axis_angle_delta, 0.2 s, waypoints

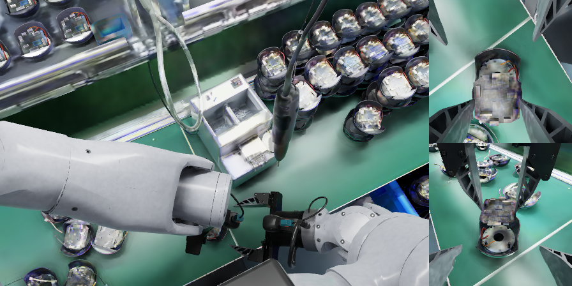R 156 -95 68, 48 70 -53, 83 -56 1, 79. L 196 -30 68, -1 -1 -100, -80 60 0, 45. Camera 94 -15 802, 32 -15 -94, -43 -90 0

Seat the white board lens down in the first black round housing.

right gripper: 7.8
left position: -0.1 -0.4 -0.5; rotation: 0.36 -0.70 -0.62 0.6; gripper: 3.5
